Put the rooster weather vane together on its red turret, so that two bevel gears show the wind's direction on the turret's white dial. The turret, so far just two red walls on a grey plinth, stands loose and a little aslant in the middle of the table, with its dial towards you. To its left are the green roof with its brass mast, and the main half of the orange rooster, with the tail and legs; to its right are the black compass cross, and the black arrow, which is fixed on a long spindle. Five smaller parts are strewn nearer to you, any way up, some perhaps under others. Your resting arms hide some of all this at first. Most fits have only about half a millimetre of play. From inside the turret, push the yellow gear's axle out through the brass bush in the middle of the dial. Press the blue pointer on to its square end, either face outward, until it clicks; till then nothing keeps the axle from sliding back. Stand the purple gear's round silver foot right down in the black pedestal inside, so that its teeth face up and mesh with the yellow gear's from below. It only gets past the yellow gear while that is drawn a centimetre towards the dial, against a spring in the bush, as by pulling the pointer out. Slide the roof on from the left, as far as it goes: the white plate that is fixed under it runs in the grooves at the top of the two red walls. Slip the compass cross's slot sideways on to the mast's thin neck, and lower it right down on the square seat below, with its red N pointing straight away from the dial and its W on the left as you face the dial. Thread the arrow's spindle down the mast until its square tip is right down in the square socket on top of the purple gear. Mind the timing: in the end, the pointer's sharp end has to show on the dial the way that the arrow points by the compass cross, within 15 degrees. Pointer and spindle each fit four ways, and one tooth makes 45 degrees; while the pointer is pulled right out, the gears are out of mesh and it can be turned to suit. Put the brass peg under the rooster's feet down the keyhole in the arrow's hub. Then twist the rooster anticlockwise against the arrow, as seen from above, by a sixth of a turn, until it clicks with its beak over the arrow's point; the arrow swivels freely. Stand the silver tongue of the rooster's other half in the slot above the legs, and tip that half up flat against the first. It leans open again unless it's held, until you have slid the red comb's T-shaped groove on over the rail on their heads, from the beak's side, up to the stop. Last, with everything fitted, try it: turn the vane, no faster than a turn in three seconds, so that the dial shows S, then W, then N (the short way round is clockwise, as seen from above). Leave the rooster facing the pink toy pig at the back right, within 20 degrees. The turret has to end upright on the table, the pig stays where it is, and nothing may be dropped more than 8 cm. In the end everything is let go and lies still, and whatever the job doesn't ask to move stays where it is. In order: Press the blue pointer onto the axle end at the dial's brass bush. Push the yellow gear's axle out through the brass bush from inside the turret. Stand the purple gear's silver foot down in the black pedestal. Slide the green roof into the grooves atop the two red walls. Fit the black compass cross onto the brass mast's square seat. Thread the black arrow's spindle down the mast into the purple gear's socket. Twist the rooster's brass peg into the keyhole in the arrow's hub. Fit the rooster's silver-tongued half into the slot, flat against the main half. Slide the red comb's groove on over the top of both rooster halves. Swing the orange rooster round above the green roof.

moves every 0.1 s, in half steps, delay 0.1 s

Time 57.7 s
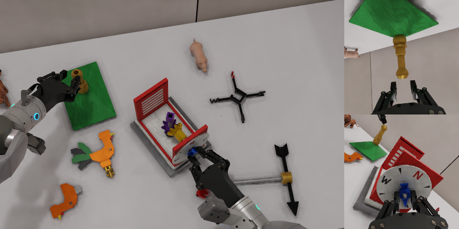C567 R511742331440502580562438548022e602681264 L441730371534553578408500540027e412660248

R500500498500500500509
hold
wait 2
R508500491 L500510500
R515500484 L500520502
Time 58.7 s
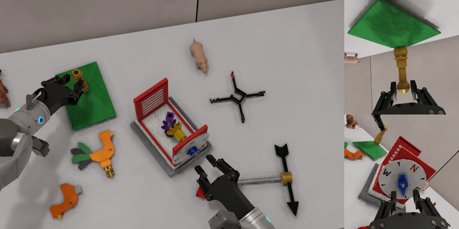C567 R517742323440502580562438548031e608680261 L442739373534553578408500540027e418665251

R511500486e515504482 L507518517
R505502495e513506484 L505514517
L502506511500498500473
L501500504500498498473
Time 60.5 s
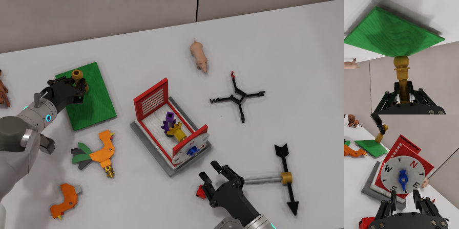C567 R518742321440502580562438548031e610680258 L443741375533554578408500540014e421665252

L505438493502498498490
L513420484
L539418452502492498490
L558424425502486498490
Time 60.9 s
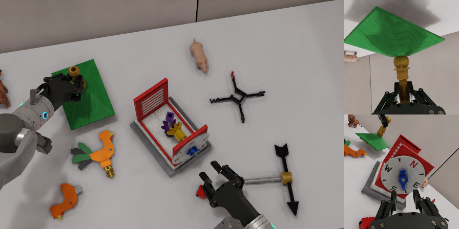C567 R518742321440502580562438548031e610680258 L444729371528554580406498534014e412659246

L580428402503490496490
L583424399503490496490
L579422398503488496490
L578422400502486498490
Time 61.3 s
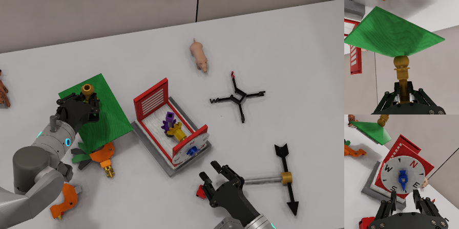C567 R518742321440502580562438548031e610680258 L460715347518554582402499522014e400653235

L575426406502488498490
L573430409503490496490
L559448439502492498490
L553462467502496498490
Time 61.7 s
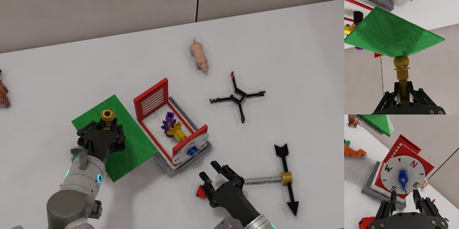C567 R518742321440502580562438548031e610680258 L472705332511554583401499514014e399652233

L541478499
L538488517
L519494518e513514517
L506492509e505512505
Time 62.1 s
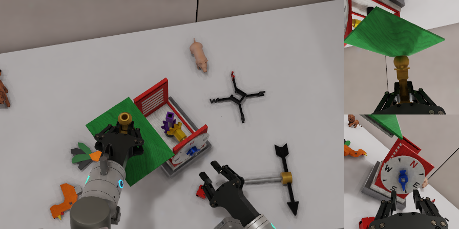C567 R518742321440502580562438548031e610680258 L477703333512554584401499514014e401653236

L499496504
L501494504
L499494504
L499494504
L502496502
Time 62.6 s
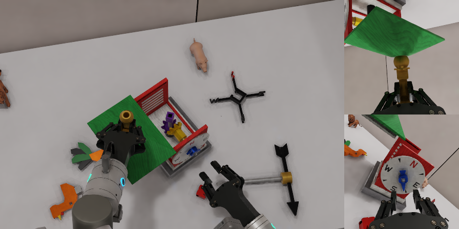C567 R518742321440502580562438548031e610680258 L477703333511553584401499514014e401654237

hold
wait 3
L505506505
L509512508500500498490
L511512506
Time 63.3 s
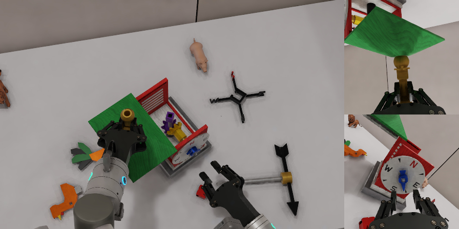C567 R518742321440502580562438548031e610680258 L478704334512552584401500514014e402655238

L511512504
L510508504
L506506503
L504504503500500500490
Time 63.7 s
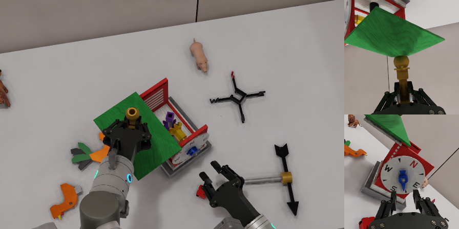C567 R518742321440502580562438548031e610680258 L480705335512552584401500514014e403655239

L504504503
L506504503
L508502501
L508502503
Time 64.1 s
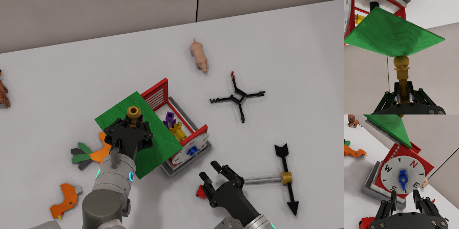C567 R518742321440502580562438548031e610680258 L481705336512552584401500513014e404656240

L509502506502500498490
L506500503
hold
hold
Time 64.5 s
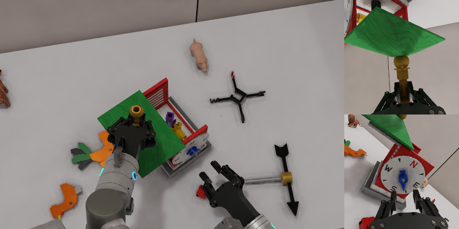C567 R518742321440502580562438548031e610680258 L482705337512552585401501513014e405656241

hold
L507500505
L514500511
L518500513502500498490
L518500513
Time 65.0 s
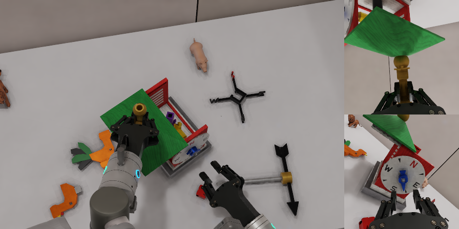C567 R518742321440502580562438548031e610680258 L484705338512551585401501513014e407657243

L516500513
L516500513502500498490
L509500508
hold
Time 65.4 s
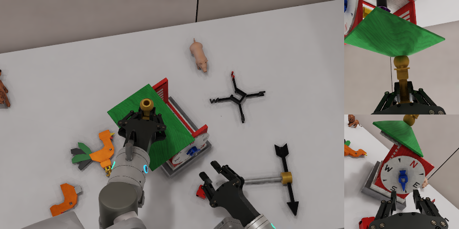C567 R518742321440502580562438548031e610680258 L487705340513550586401502513014e409658245

hold
hold
L507500505
L514500511
L522500516
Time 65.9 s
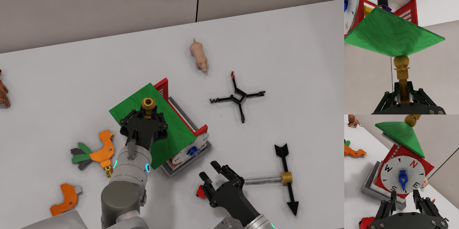C567 R518742321440502580562438548031e610680258 L488705341513549586401502513014e410658246

L523500518
L525500519
L525500519
L524500516
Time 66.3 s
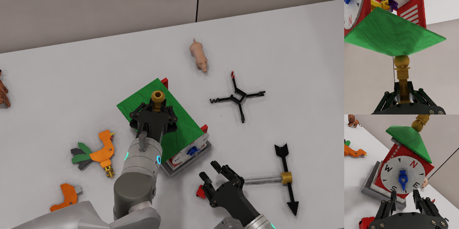C567 R518742321440502580562438548031e610680258 L493705346512549586401502513015e415659250

L520500514
L516500511
L513500508
L513500508
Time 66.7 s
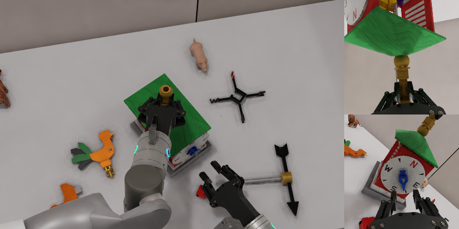C567 R518742321440502580562438548031e610680258 L496705348512549586401502513015e418659252

L513500508
L508500503
L504502501
hold
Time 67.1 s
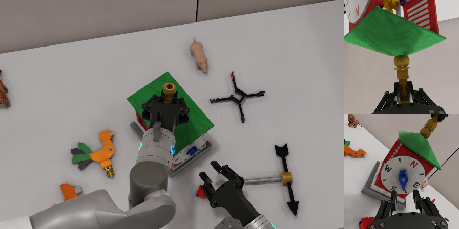C567 R518742321440502580562438548031e610680258 L497705349512549586401502513015e419659253

hold
L502500500500500500514
L500500500500500500512
L500500500500500500510
L497508495
L497508495
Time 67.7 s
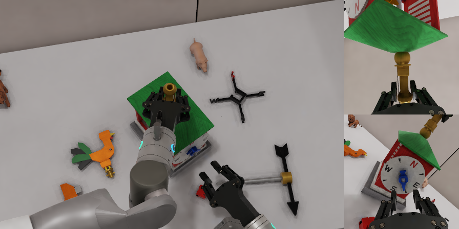C567 R518742321440502580562438548031e610680258 L498703349512548587401502513026e419659253

L497510495
L497510495
L497510495
L499508496
L500506498
hold
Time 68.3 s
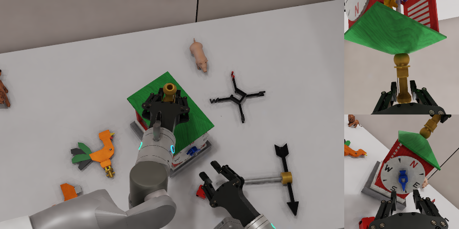C567 R518742321440502580562438548031e610680258 L497704349512549586401502513026e419659253

hold
hold
hold
R503498507505496493511 L498492487
R506496511508492487511 L497484473
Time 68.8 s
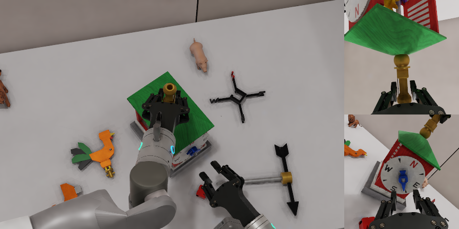C567 R518742321439502579559435548038e611678259 L497704347512549586401502513026e417659252

R514492527521486473507 L490478456496500499500
R518490538531478463500 L483474444492498497500
R526488549536474456500 L468506460479492492500
R529486554539474450500 L455540476464488488500
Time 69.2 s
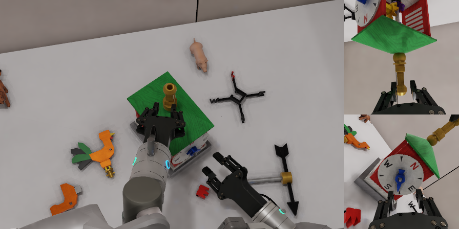C567 R522741327427505568530413539041e613672263 L493706337511560579401507509026e413658249

R529486556539474450500 L435568487450482483512
R527486555539472450500 L424582491442478482512
R528488558541472450500e505464515 L418588496440476481507
R528490558541472450500e502466514 L418588496438476481500
